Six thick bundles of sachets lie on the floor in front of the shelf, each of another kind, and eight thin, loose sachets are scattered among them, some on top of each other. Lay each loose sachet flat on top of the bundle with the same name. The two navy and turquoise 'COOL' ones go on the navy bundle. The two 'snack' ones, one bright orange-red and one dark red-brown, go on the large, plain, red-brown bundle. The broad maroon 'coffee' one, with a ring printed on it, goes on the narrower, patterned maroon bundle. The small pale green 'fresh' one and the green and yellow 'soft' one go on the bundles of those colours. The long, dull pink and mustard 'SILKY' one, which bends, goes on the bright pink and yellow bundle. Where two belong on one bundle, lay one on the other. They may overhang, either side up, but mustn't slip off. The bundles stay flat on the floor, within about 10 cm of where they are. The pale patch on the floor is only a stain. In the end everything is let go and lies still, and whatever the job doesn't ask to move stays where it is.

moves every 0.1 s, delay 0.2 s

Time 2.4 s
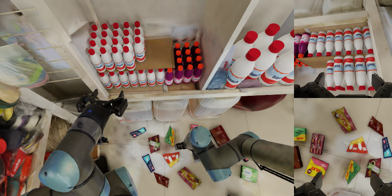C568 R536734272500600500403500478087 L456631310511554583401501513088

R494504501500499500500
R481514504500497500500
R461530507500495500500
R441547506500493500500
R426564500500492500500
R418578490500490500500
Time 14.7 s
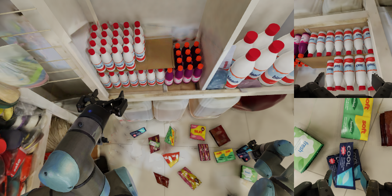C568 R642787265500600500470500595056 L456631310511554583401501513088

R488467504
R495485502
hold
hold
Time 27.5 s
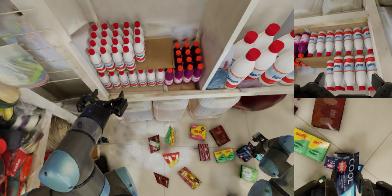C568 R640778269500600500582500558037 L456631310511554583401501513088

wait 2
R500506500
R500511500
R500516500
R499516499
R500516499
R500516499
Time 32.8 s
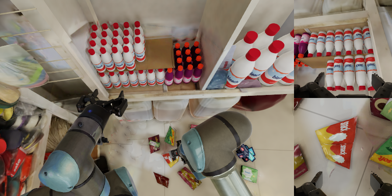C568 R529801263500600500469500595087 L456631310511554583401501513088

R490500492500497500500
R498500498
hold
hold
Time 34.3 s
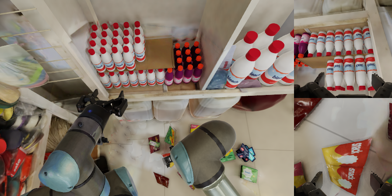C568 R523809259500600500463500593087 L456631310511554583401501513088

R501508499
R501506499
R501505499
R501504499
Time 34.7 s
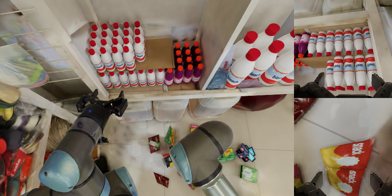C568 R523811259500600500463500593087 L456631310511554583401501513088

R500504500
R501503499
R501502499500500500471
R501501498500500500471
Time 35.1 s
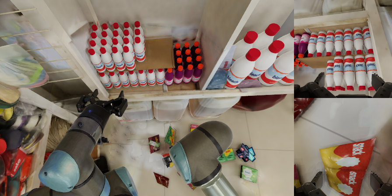C568 R523812260500600500463500593087 L456631310511554583401501513088

R501501499500500499473
R501501499500500499487
R501501499500500499489
R501499499500500500491
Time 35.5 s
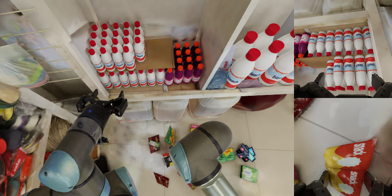C568 R523813260500600500463500593067 L456631310511554583401501513088

R501493499500500500491
R501487498500500500491
R507471502499500500492
R513459505
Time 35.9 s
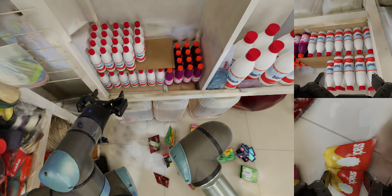C568 R523811259500600500463500593056 L456631310511554583401501513088

R512467506
R506486504
R502500502
R502500501
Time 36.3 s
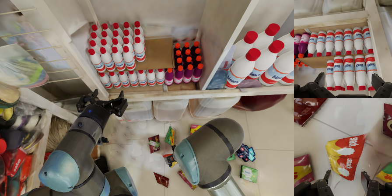C568 R526800260500600499463500593058 L456631310511554583401501513088

R502500501
hold
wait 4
R498506498500500500530
R496511497500500500530
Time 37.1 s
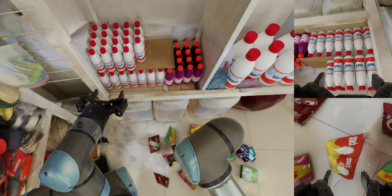C568 R527800260500600499463500593058 L456631310511554583401501513088

R494514496501500500528
R493514494501499500515
R494514494
R494514495
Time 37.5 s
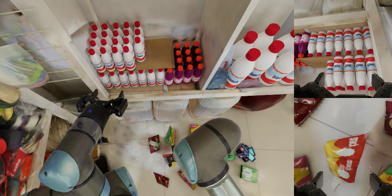C568 R526804260500600500464500593086 L456631310511554583401501513088

R495514496
R495514497
R497512497
R497510498
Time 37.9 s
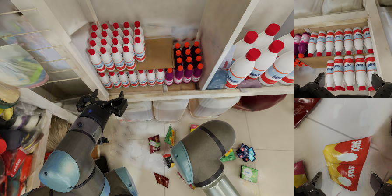C568 R524810259500600500464500593087 L456631310511554583401501513088

R498507498
R498505498
R498503498
R498503498
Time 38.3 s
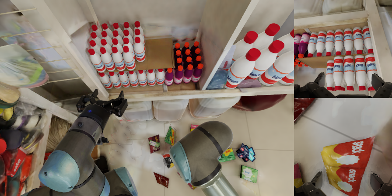C568 R524812258500600500464500593087 L456631310511554583401501513088

R498503499
R499502498
R498501499500500500470
R498501498500500500470
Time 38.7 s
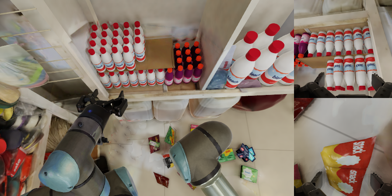C568 R524813258500600500464500593087 L456631310511554583401501513088

R498501498500500500472
R499500498500499500488
R499500498500499500490
R499499499500499500491
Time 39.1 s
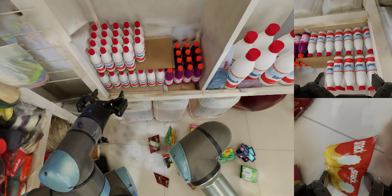C568 R524813258500600500464500593067 L456631310511554583401501513088

R499499499499500500491
R499499498499500500491
R499498499
R499498500
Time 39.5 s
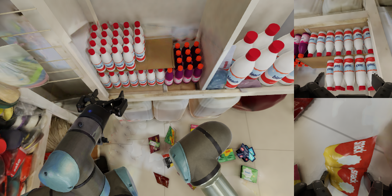C568 R524813258500600500464500593067 L456631310511554583401501513088

R499492500
R499487500
R506471503
R512460505
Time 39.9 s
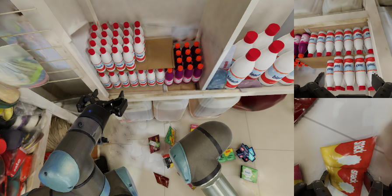C568 R524811258500600499464501593066 L456631310511554583401501513088

R511468506
R505487504
hold
hold
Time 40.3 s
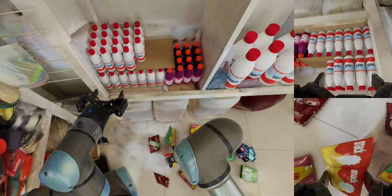C568 R527801259500600499464501593066 L456631310511554583401501513088

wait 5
R504500504500503500490
R517500516500511500490
R536500533500523500490
R557500546500535500490
R574499552500544500490
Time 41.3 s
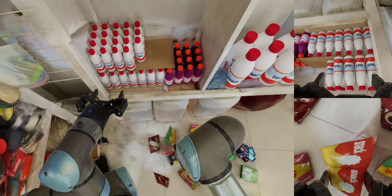C568 R532801265500600500475500597066 L456631310511554583401501513088

R589499551500550500490
R599499546500553500490
R603499537500555500490
R602499527500553500490
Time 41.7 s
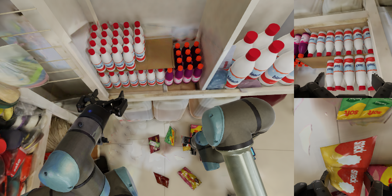C568 R563801283500600500534500594066 L456631310511554583401501513088

R594499516499549500490
R581499507499542500490
R562499501500533500490
R539499499500521500490
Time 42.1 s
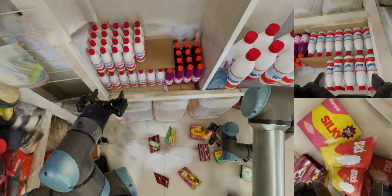C568 R594800291500600500579500561066 L456631310511554583401501513088

R517500498500509500490
R504500499
hold
hold
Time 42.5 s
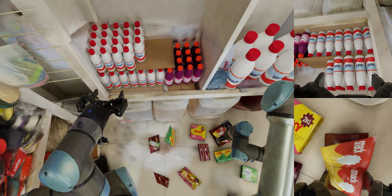C568 R607800291500600500592500539066 L456631310511554583401501513088

hold
R499504499
R499508499
R500510500
R500508501
R500505501500500500521
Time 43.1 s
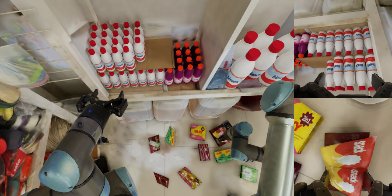C568 R607802290500600500592500539066 L456631310511554583401501513088

R500503501500500500521
R500501501500500500521
R500500500500500500510
R500487500
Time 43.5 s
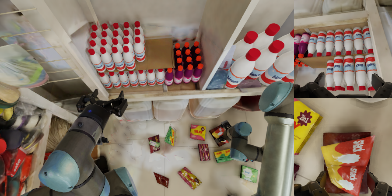C568 R607804290500600500592500539082 L456631310511554583401501513088

R500474500
R500471501
R500477501
R495483501500500500464
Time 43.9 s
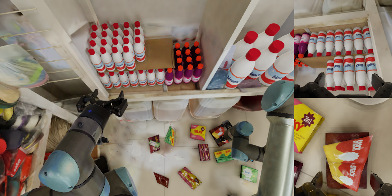C568 R607798290500600500592500539087 L456631310511554583401501513088

R490482501500500500464
R490488501500500500466
R494494501501499500482
R498499501
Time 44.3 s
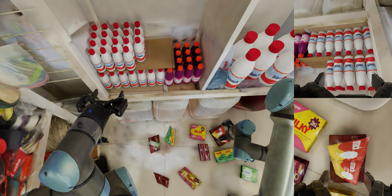C568 R605791290500600499592501539053 L456631310511554583401501513088

hold
hold
hold
hold
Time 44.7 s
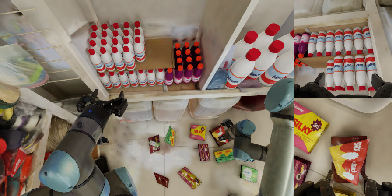C568 R605791290500600500592500539051 L456631310511554583401501513088

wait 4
R491501501500498500500
R469502503500493500500
R440505504500487500500
R417506500500483500500
R410506495500482500500
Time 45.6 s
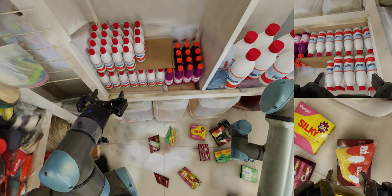C568 R598792291500600500590500544051 L456631310511554583401501513088

R418505489500483500500
R444503490500488500500
R474501495500495500500
R494500499
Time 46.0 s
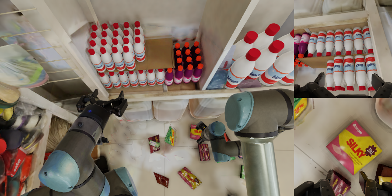C568 R566794288500600500577500564051 L456631310511554583401501513088

hold
hold
hold
hold
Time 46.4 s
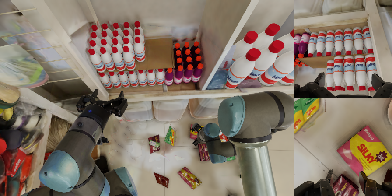C568 R564794288500600500576501564051 L456631310511554583401501513088

hold
R491502504500497500500
R468507510500491500500
R433513515500483500500
R400516513500477500500
R375514504500473499500
R364509490500471500500
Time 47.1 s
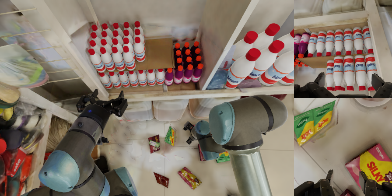C568 R544797293500600500564500577051 L456631310511554583401501513088

R369503477500473500500
R390499469500478500500
R428498474500486499500
R468500486500493499500
